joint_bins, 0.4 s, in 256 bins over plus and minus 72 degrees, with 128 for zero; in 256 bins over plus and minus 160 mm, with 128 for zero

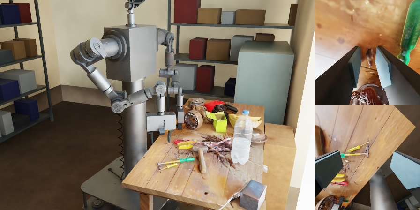R joints 115 -115 63 81 -10 -115 -99, 327 -207 184, 0 0 -100, -76 -65 0, 82. L joints -75 -66 152 -104 3 76 84, 182 332 13, 0 0 -100, -51 86 0, 23. Torso joints 130. Base. Camera 997 -1388 879, -47 81 -34, 86 50 0

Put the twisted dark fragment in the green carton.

128 128 128 128 128 128 128 255 131 124 122 128 130 129 133 37 128 128 128 128
